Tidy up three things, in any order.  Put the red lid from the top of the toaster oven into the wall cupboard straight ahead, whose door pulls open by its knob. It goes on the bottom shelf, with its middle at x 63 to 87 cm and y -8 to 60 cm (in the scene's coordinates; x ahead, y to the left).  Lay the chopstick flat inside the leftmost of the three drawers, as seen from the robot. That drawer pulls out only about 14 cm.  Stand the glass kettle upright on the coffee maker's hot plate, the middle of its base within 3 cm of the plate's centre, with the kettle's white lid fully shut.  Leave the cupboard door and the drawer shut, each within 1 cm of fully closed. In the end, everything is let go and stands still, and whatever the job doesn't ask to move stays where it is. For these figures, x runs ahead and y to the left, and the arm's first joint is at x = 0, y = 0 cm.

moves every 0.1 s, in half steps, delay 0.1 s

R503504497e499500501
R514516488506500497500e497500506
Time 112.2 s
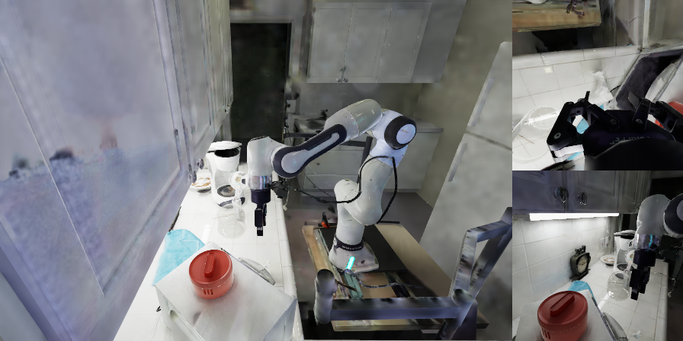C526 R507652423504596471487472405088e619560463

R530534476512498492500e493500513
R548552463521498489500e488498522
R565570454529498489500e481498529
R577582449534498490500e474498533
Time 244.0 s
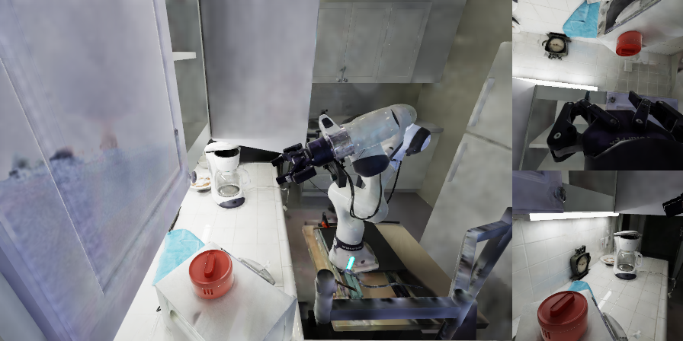C526 R510578400410544497509510401088e648575487

R446542441486506495500
R447544440490504496500
R447548440494502497500
R442554433496502496500
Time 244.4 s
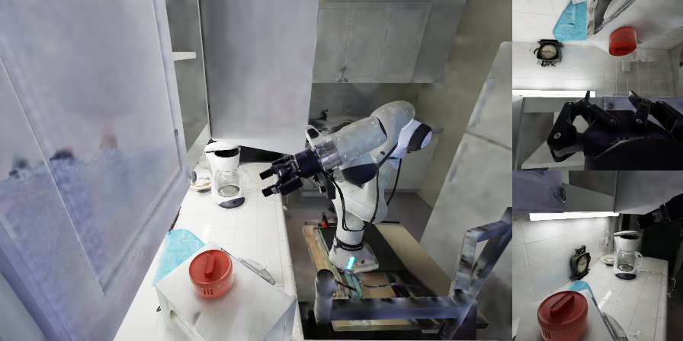C526 R502584393411546495506502400088e642569479

R454546444
R451550441
R450552437500500494500
R447556434
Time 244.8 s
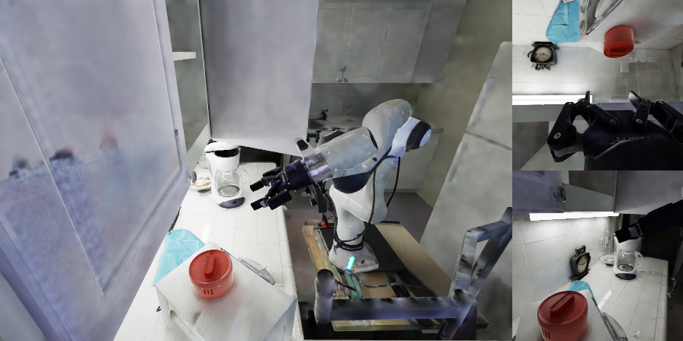C526 R495590386412547495505500400088e635565472

R455550442
R458546445
R464540450
R470534456500500497500
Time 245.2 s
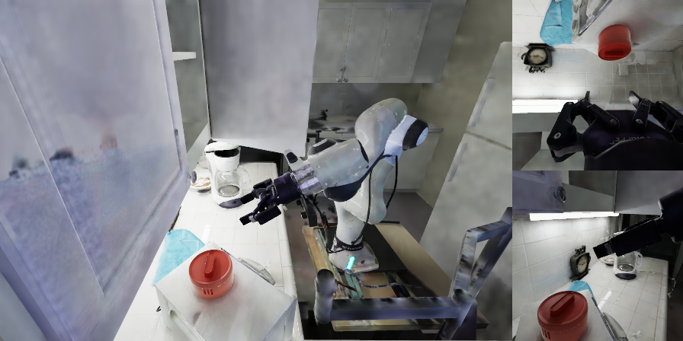C526 R488597380413548496505500400088e628562466

R474532460
R479528464
R483524468
R486522471
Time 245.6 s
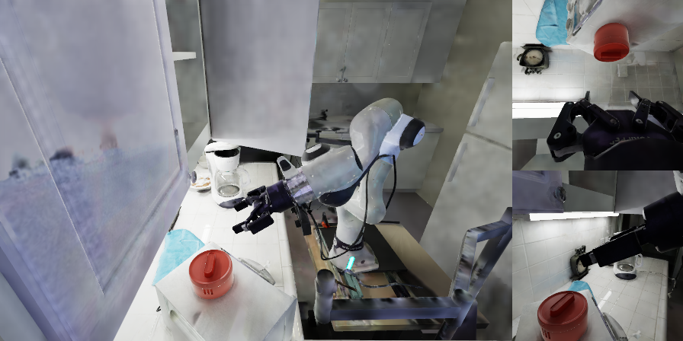C526 R485600376413549496505500400088e623560462

R489522474500498497500
R489522474
R491522475
R494520478
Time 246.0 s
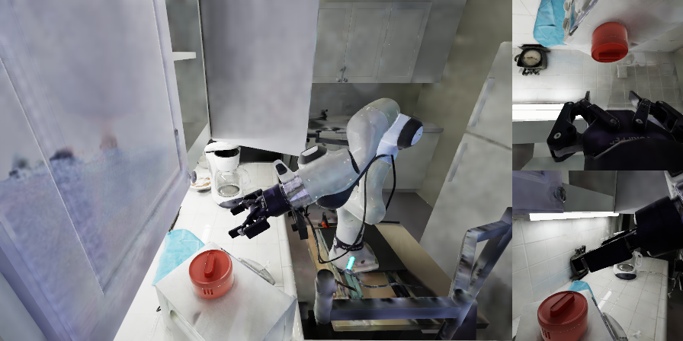C526 R482601374413550496505500400088e620560460

R498516479
R501514482
R504512484
R504512487
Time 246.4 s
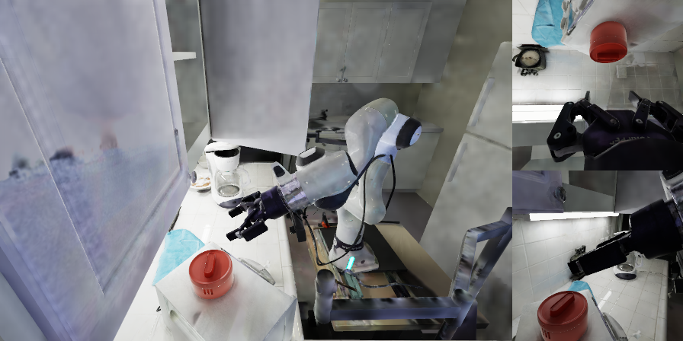C526 R481602373413550496505500400088e618559460

R504512487
R504510490
R501508493
R500504497
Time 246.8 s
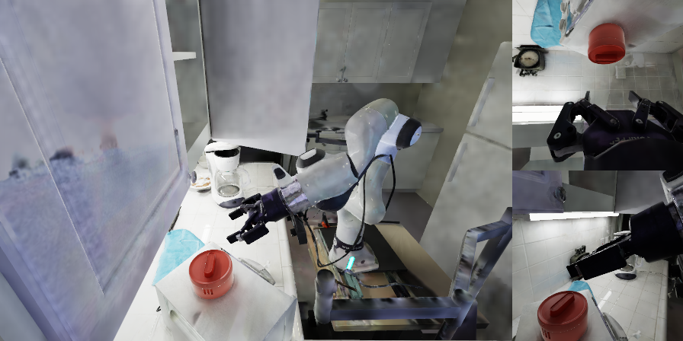C526 R482603371414550495505500400088e618559459

hold
hold
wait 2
R494528497499502504500
R487556496499502510500
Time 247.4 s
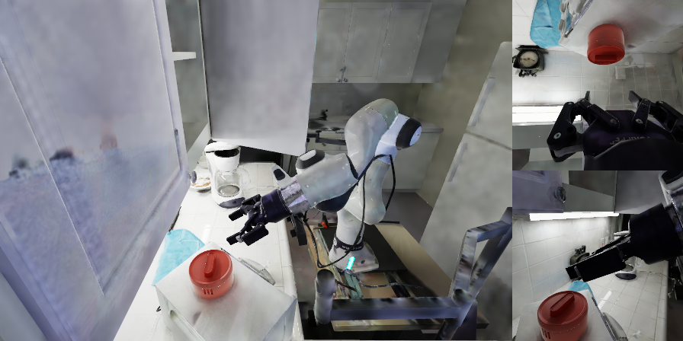C526 R481604371413550495505500400088e617559458

R487558496500502508500
R486578498500502508500
R486582498499502510500
R490564499499500507500
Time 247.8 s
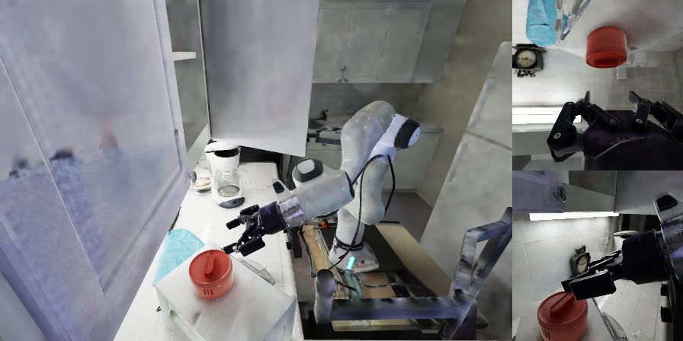C526 R479612370411545497504501400088e614559456

R484568499499500507500
R479562499499500507500
R483550501499502507500
R477546501
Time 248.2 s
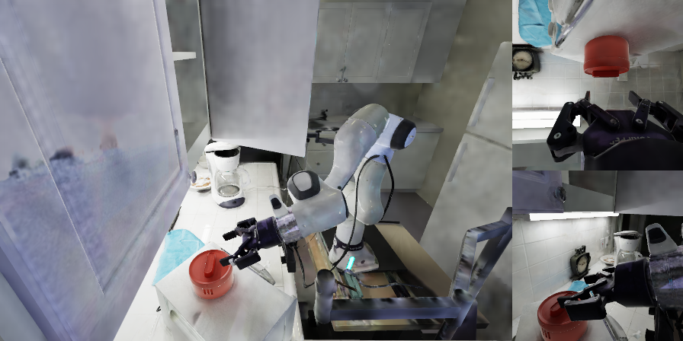C526 R476620370409541496504501400088e610559454

R475538501
R473526502502502504500
R472520501
R472518501
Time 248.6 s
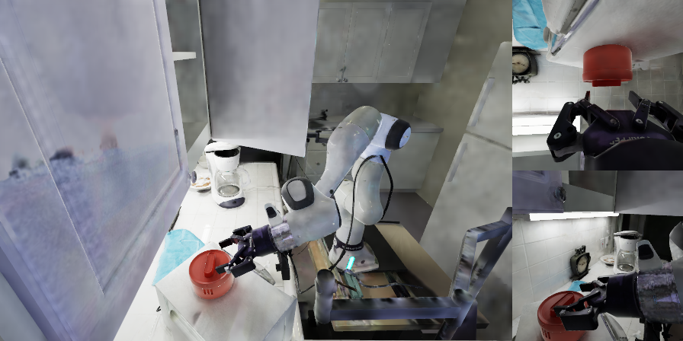C526 R472627370408540495505500400088e604559452

R475514501
R477512501
R480510501
R480510501
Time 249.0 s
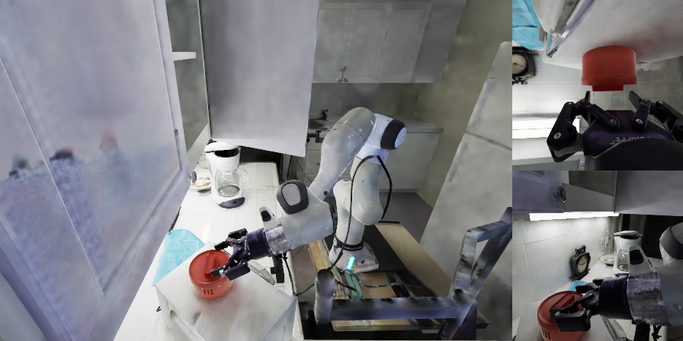C526 R469629369408539495505500400088e600560451

R482510502
R485508502
R487506502
R493502502
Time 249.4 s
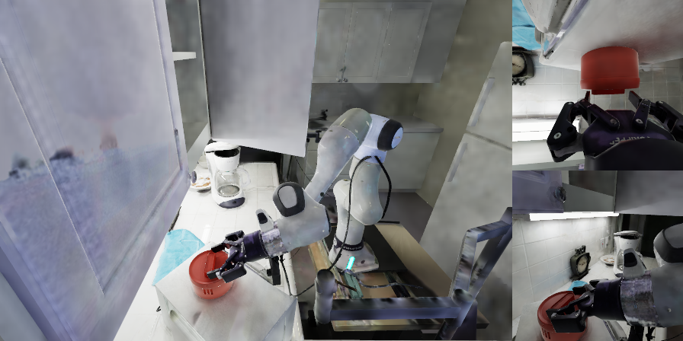C526 R467631369408539495505500400088e597560451

R496500502
R497498503
R499498504
R499498504
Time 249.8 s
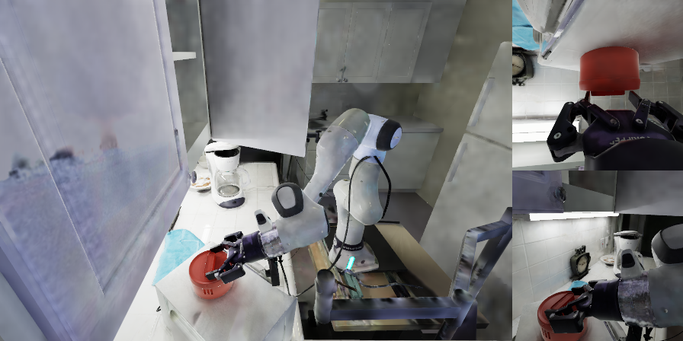C526 R466632369408539495505500400088e597560450

hold
hold
hold
hold
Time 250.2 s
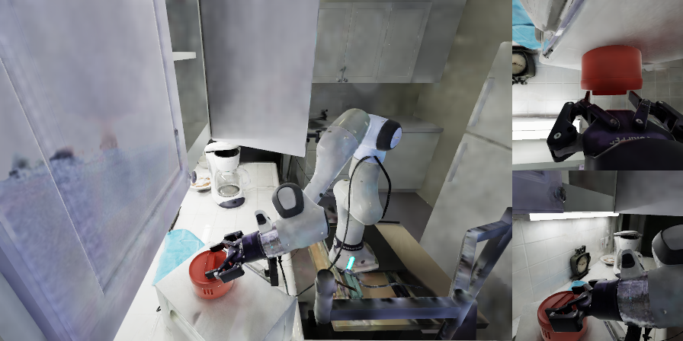C526 R466631370408539497504500400088e596560450

hold
hold
hold
hold
R500500503499500501460
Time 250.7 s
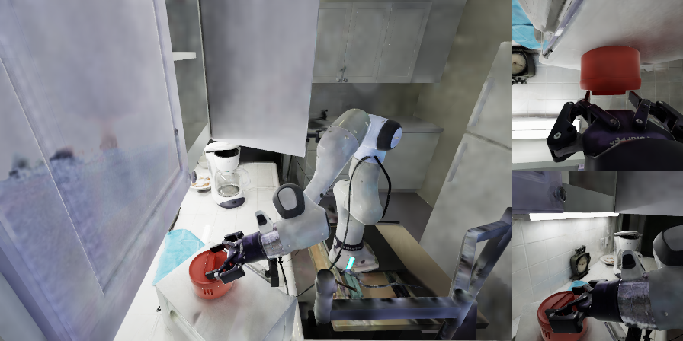C526 R466631369408538497504501400088e596560450

R500500503499500501460
R500500503500500500460
R500502503500500500460
R500502503500500500460
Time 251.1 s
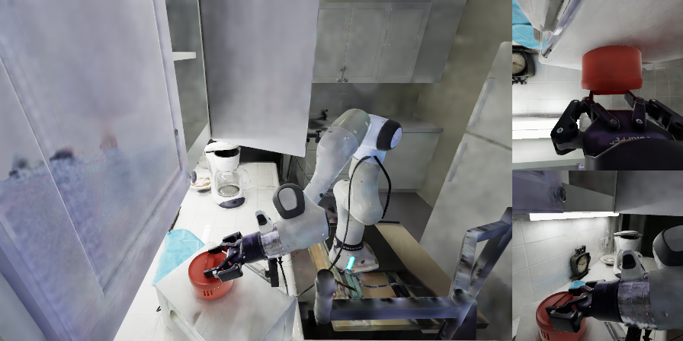C526 R466631369407538496504500400074e596560450

R500502503500500500460
R501502501500500500460
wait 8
R504480501
R507460501
R514438505
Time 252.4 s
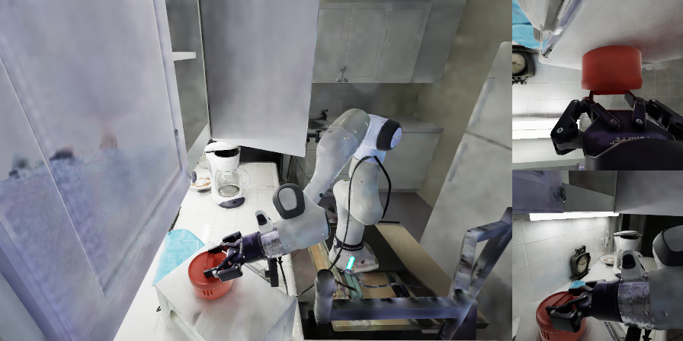C526 R466631369407538496504500400074e597560450

R519416509501502499490
R540406524503506500490
R561404537503510500490
R575414548503512500490
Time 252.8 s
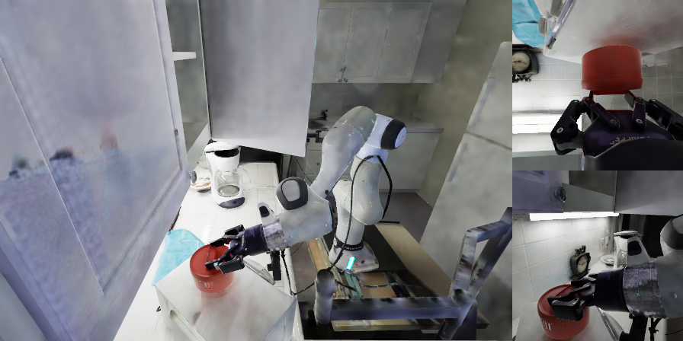C526 R468623370408538499501499400074e602560452

R578430557504512501490
R574442558504512501490
R554460548504510501490
R545466542506508500490
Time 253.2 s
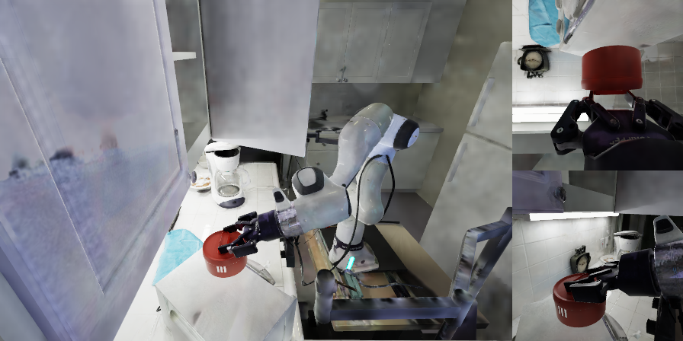C526 R477615375408538503496498400074e613559455

R538470535506508500490
R534472531504506498490
R531472529504506498490
R528472526504504498490
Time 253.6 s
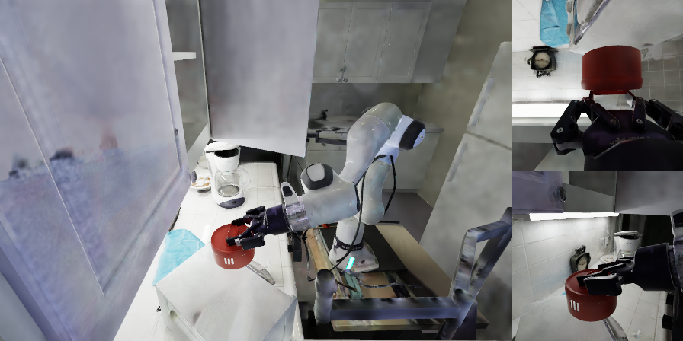C526 R482612379408538507492498400074e620560457

R525474523504504498490
R525474520504504498490
R523476519504504498490
R523476519506504500490
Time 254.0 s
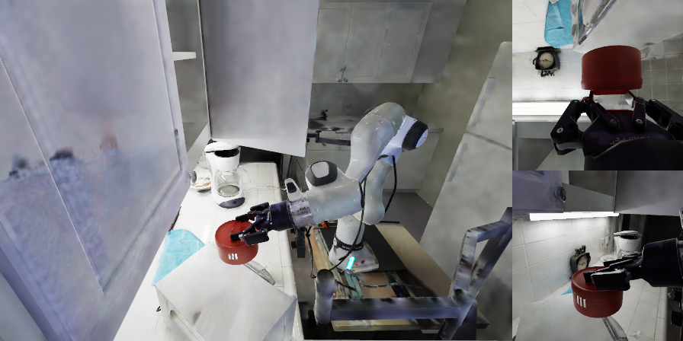C526 R485610381408538509490498401074e623560459

R519480515
R513482512
R510484510
R509486508
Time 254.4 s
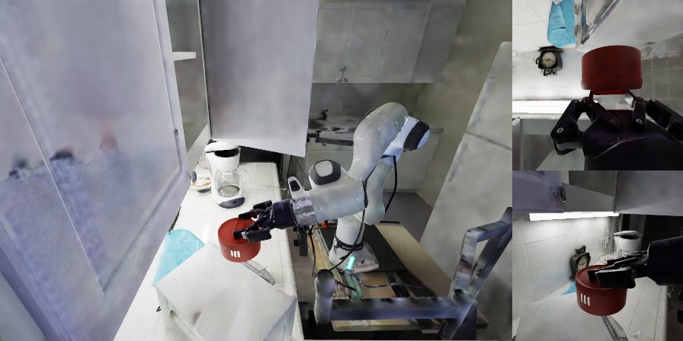C526 R486609382408537510488498401074e625561460

R507486507
R507486507
R506486505
R504488504
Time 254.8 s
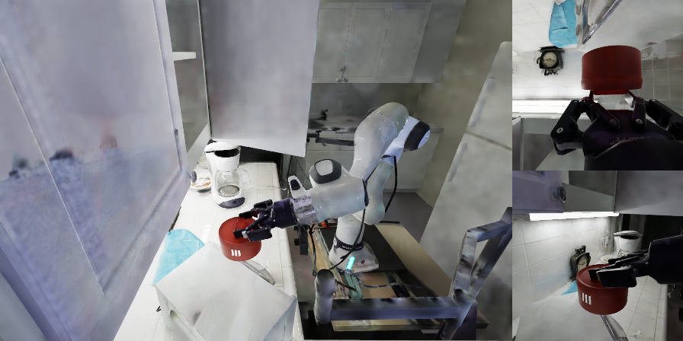C526 R487609383408538511488499401074e626561460

R503494503
hold
hold
hold
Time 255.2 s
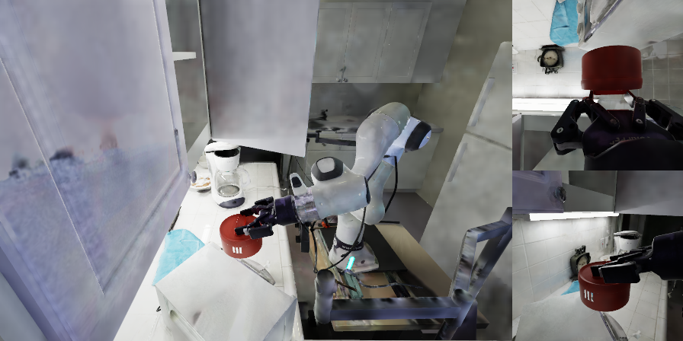C526 R488607384408538511488500401074e627561460

hold
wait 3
R496494502e501500499
R489478517499504499490e507502496
R480452539497510497490e518506492
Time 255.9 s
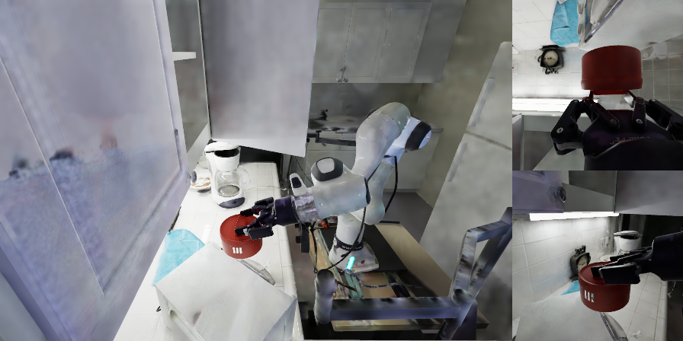C526 R488608384408538511488501401074e628561460

R473420565496516499490e531510485
R469388583496522499490e543514477
R472366600497524500490e551518468
R478352608497524500490e556524457
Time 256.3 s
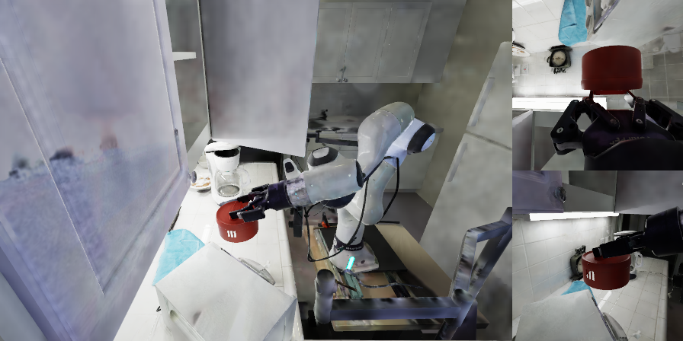C526 R484598394411541518479498402074e631563458

R488342612497524500490e557528444
R500338609497522500490e557532430
R512338599497518500490e552536417
R520342584499514501490e545540408
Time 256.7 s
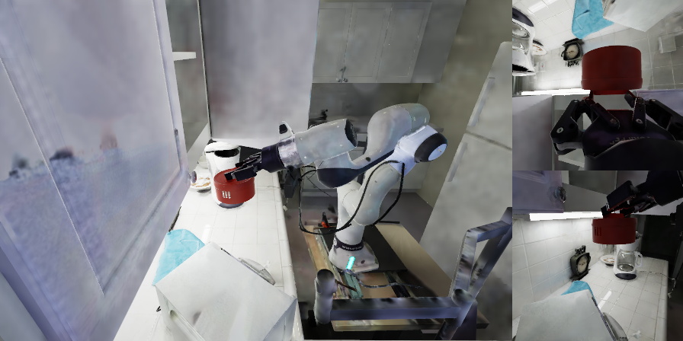C526 R482577410414543527468496405074e640567451

R525350567502510504490e533544400
R529360548506506505490e523544396
R528374532509502505490e510546395
R525388518509500505490e499544398
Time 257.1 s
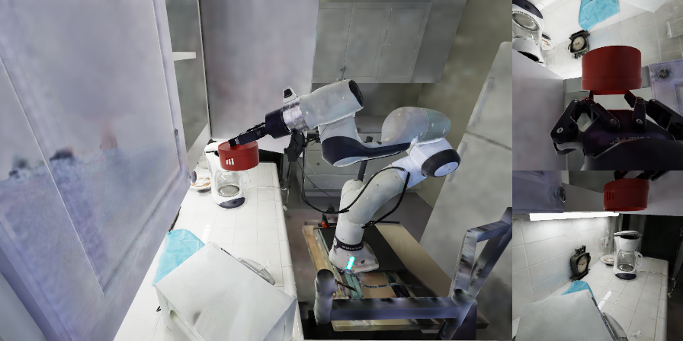C526 R485557419415543530465495406074e645573438

R519404506512500505490e491540407
R513418501512500505490e484534420
R508434500510500504490e482528434
R506450503507500504490e484520452
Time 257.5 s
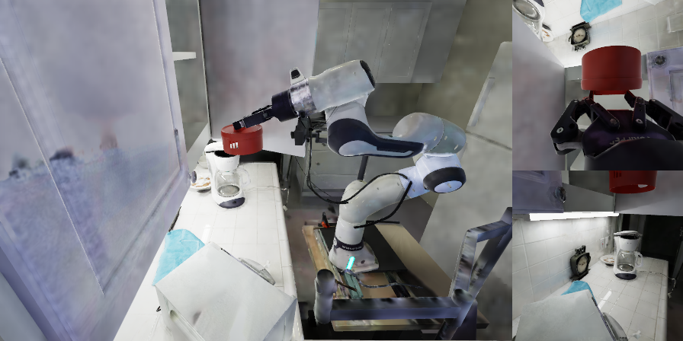C526 R488545419413540529467498406074e646578425

R503462508e488510472
R502470510
R502474513
R500476511
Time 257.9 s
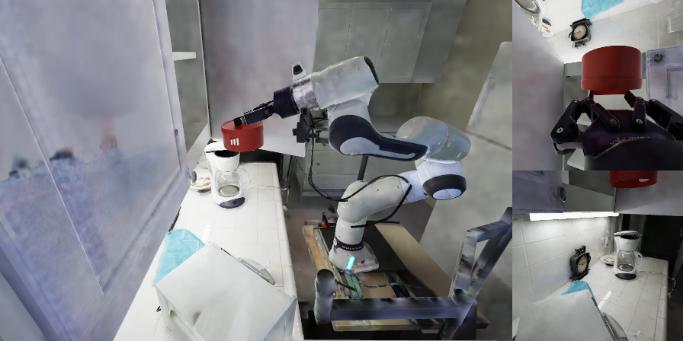C526 R489543418413539530468501405074e645581421

R499476513
R499476513
R500478511
R502484510
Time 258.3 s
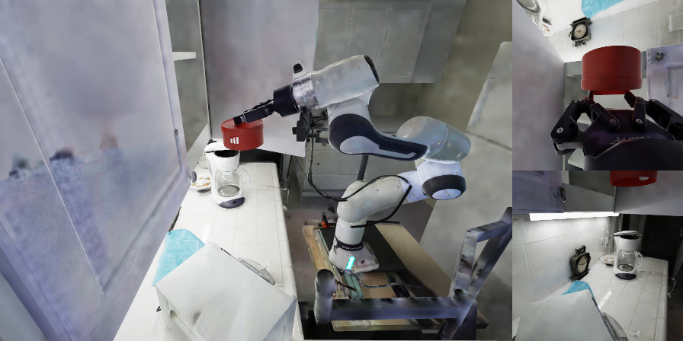C526 R489541418413538530468501405074e644581420

R502490507
R502496504
hold
hold
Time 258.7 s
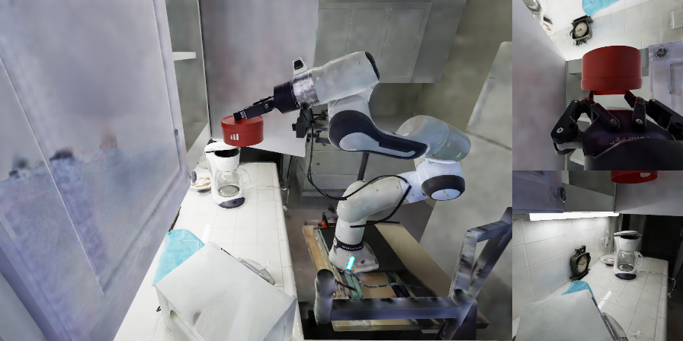C526 R489539420413538531467500406074e643580420

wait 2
R469502501
R441500505
R425498507
R403494505
R391488503
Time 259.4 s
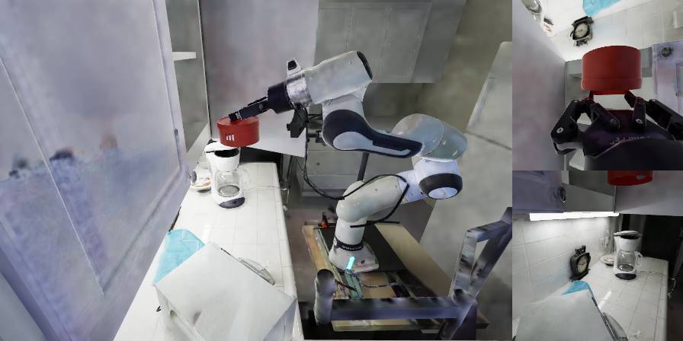C526 R486540421414539532466500406074e641579420

R398486498
R394486497
R391484494
R405484491502496504490
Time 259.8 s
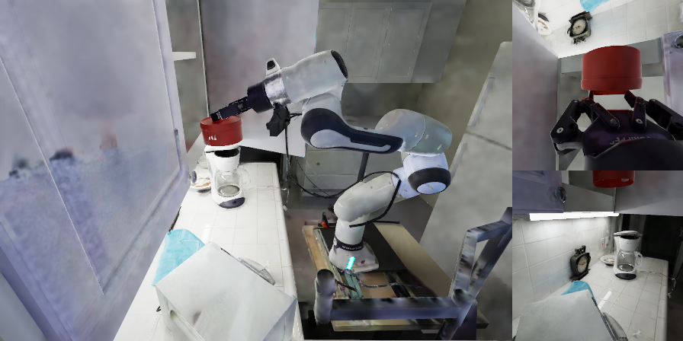C526 R471541423414540532466500406074e630574419

R401484489500498506490
R398486487500498506490
R410486485499498507490
R406486484499498507490
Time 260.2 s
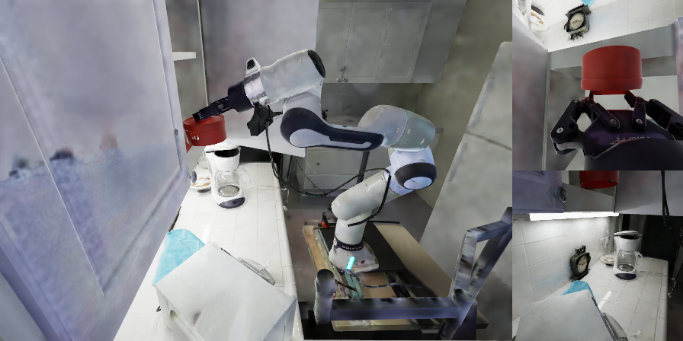C526 R459541424414540532466502406074e619571420

R402486482497498509490
R416486482497498509490
R413486482497498509490
R417486483496498507490
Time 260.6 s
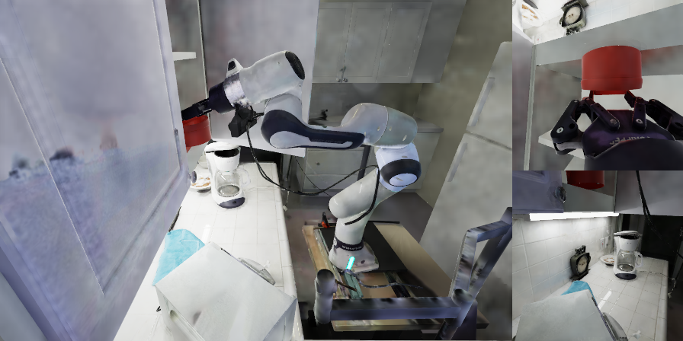C526 R447541423414540532466503406074e608569422

R422484482496498507490
R437484482496498507490
R450488483496498507490
R460492482497498506490
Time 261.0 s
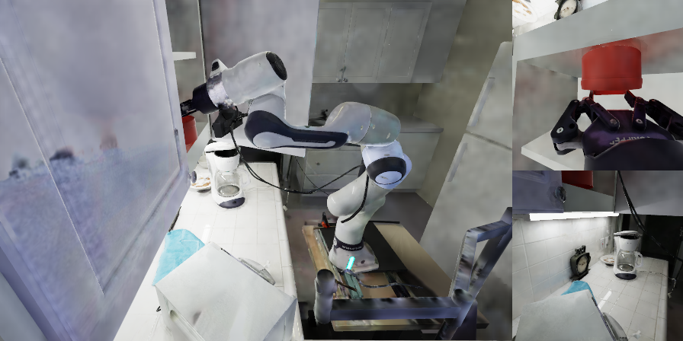C526 R437541423414540532466502406074e598569423

R464496480497498506490
R468498481499500507490
R471500484499500507490
R478498485499500507490
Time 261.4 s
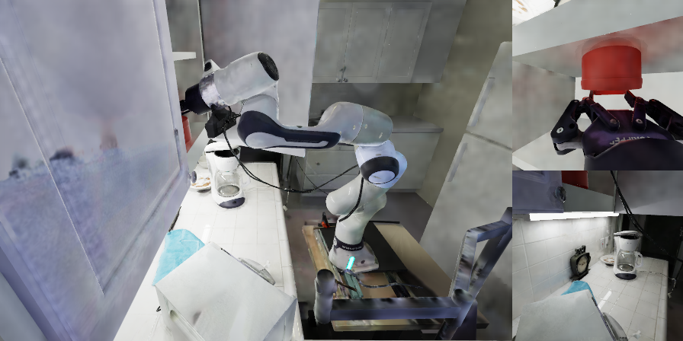C526 R433542423414540531467502406074e594569424

R484500485499500507490
R488504483499500507490
R491510483499500507490
R491512483499500507490
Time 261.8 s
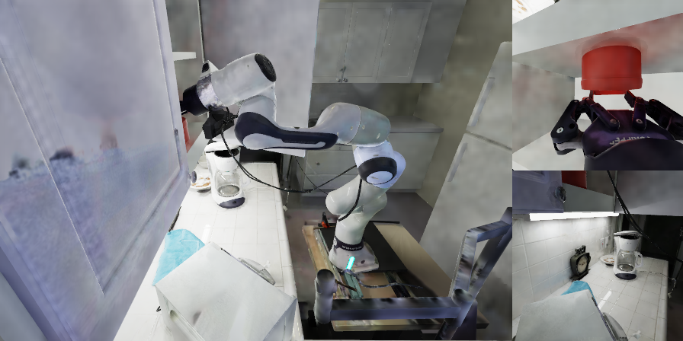C526 R432542423414540531467502406074e592569424

R491512483499500507490
R491510483499500507490
R491510483499500507490
R492510485
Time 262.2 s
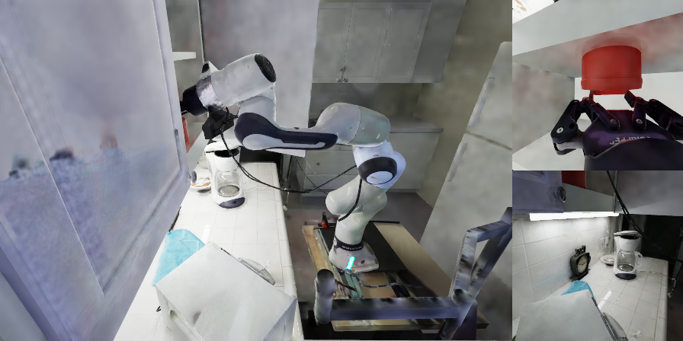C526 R432543423414540531467502406074e592569424

R494510486
R497508492
R500508494
R500508497
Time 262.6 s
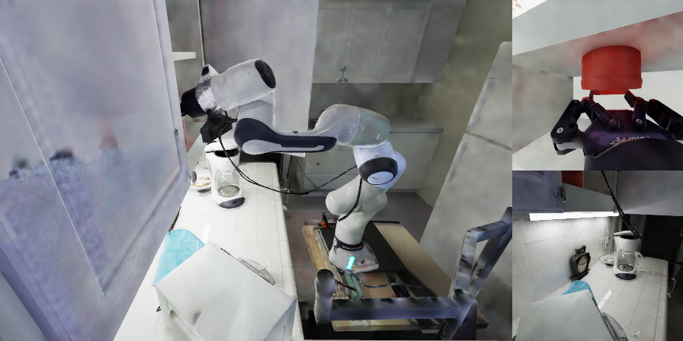C526 R431543421412537531467500406074e593569424

R501506499
R501506499
R501506499500500497514
R501506499500500497514
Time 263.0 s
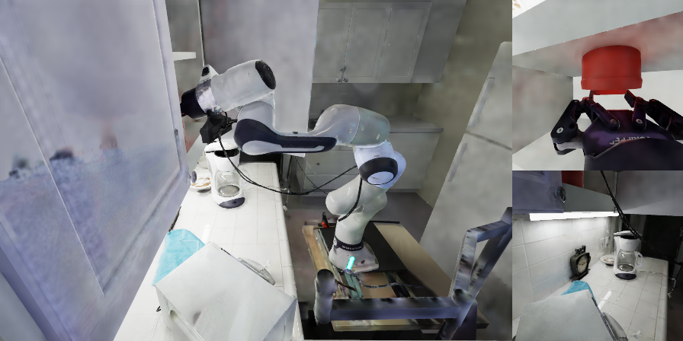C526 R430543421412537531467500406074e593569424

R518490495500500497514
R535470492500500497508
R563452493499498499500
R585446497500498497500
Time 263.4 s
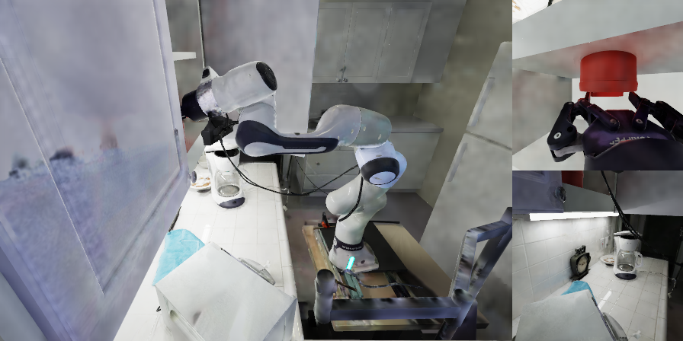C526 R432544419412538530468500405088e595569424

R585452500
R591466502501494496500
R594476508503494494500
R597482511503494494500
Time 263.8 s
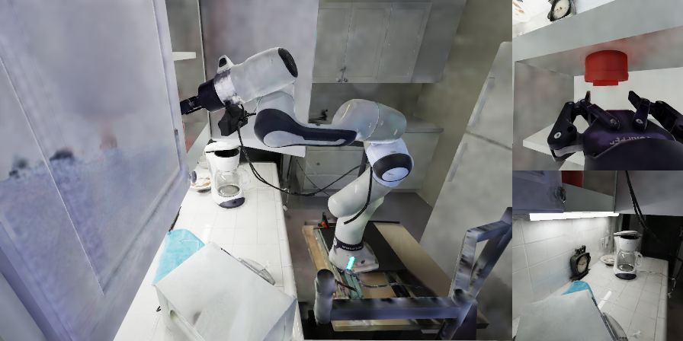C526 R444538417412539527470499405087e604567425

R578486510503496494500
R571486509501496496500
R563488512
R559488513501498496500
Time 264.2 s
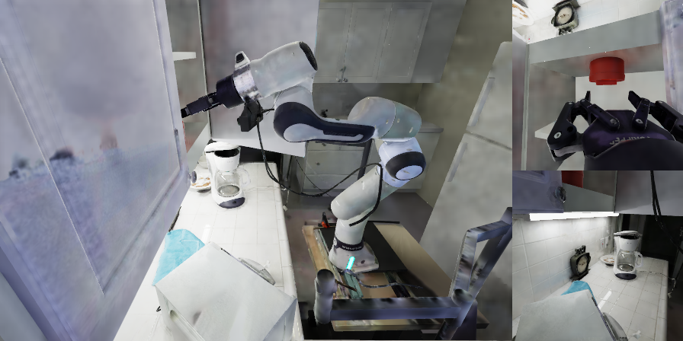C526 R454537416412540524473499404087e613567426

R554488512
R547488511503498497500
R540490510
R534490510503498497500
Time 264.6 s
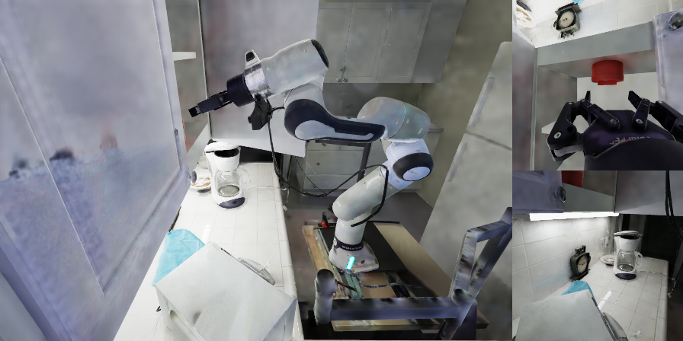C526 R460536416412541524474499404087e619568426

R531490510
R531490510501496496500
R531488510
R527488509
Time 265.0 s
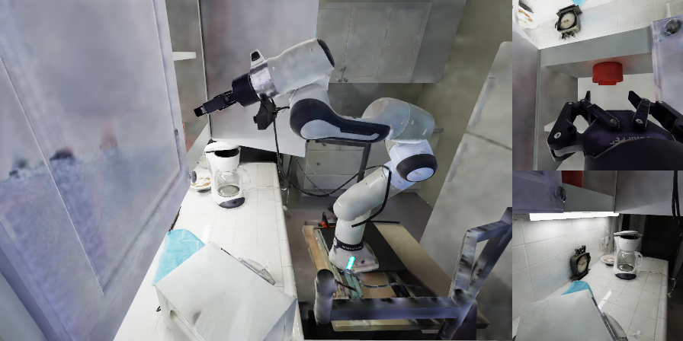C526 R463536416412541523474499403087e621568426

R522490509
R516490509
R513492509
R510490510
